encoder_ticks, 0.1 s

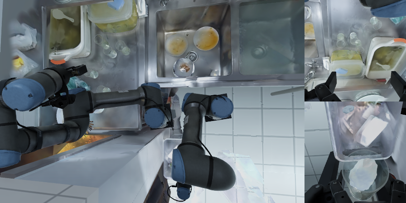R joints 72 -127 -120 -38 85 -7, -362 100 246, 28 0 -96, 20 98 6, 64. L joints 0 -142 58 2 -63 89, 253 413 955, 45 12 -88, 0 99 14, 88. Camera 13 -7 1575, 8 19 -98, -16 -97 -20
2864,601,680,1618,3016,1972,64,2050,430,2712,2066,1329,3064,88

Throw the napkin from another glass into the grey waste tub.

2865,530,664,1700,3040,1954,24,2050,430,2712,2066,1329,3064,88
